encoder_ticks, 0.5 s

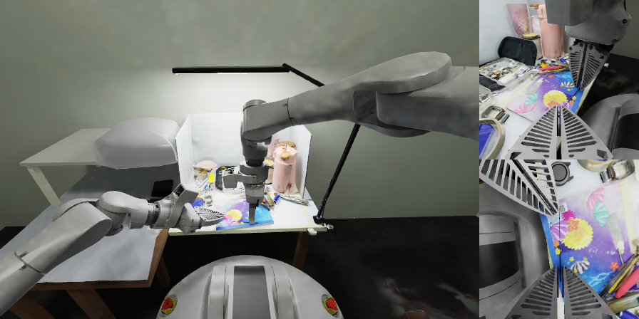R joints 29 -10 -115 -79 57 -61 44, 364 -15 32, 0 0 -100, 100 -9 0, 8. L joints 76 52 7 -122 -32 40 -33, 357 96 48, 48 -67 -57, -81 -58 0, 3. Base. Camera -127 24 567, 86 1 -51, 0 -100 -1
2382,1930,739,1148,2697,1356,2544,8,2911,2635,2124,655,1682,2504,1668,3,0,0,2048

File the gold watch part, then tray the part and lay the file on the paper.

2374,1932,738,1153,2695,1359,2541,9,2911,2635,2124,655,1682,2504,1668,0,0,0,2048
